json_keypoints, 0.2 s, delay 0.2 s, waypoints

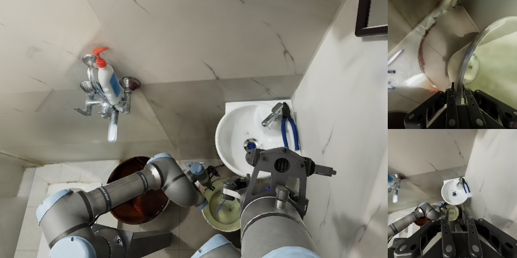R 265 -186 418, 47 1 -88, -1 -100 -2, 40. L 388 -17 -745, -18 -26 -95, -54 -78 32, 20. Camera 172 -126 901, 35 17 -92, 20 -97 -11
{"right": {"points": [208.8, -186.6, 523.9, 265.6, -155.8, 418.4, 264.9, -215.6, 417.5]}, "left": {"points": [409.8, 14.2, -630.8, 376.9, -32.5, -738.3, 398.5, -1.1, -751.0]}}

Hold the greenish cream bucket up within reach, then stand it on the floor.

{"right": {"points": [208.9, -186.7, 524.4, 265.7, -155.6, 419.0, 265.0, -215.8, 418.0]}, "left": {"points": [411.0, 13.5, -630.4, 383.7, -25.4, -741.0, 394.5, -9.9, -747.3]}}
